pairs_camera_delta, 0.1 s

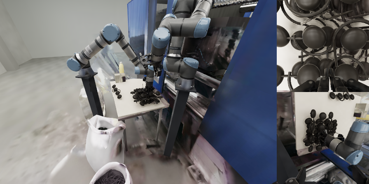R 109 -155 758, 3 29 96, -34 -89 28, 88. L 108 27 1154, -4 86 52, 95 -13 29, 6. Camera 745, 0 -85 -53

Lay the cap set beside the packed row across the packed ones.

R: position x=+0 y=+0 z=+0 | L: position x=+0 y=+3 z=+2 rotation rx=+0.4 ry=+0.0 rz=+0.0 grip=+16
